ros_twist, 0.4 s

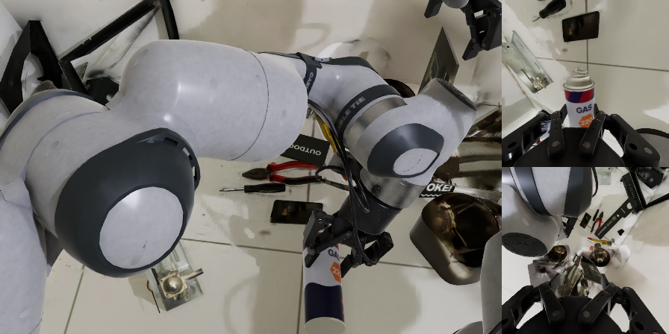R 421 -376 391, 0 1 -100, 98 21 0, 89. L 221 -162 113, -25 49 -83, -34 -85 -40, 60. Camera -79 32 976, 51 -12 -85, -22 -97 0

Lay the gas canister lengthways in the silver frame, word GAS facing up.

right_twist: {linear: {x: 0.000, y: 0.000, z: 0.000}, angular: {x: 0.00, y: 0.00, z: 0.00}}
right_gripper: {position: 0.089}
left_twist: {linear: {x: 0.051, y: 0.053, z: 0.025}, angular: {x: -0.14, y: 0.27, z: -0.65}}
left_gripper: {position: 0.020}
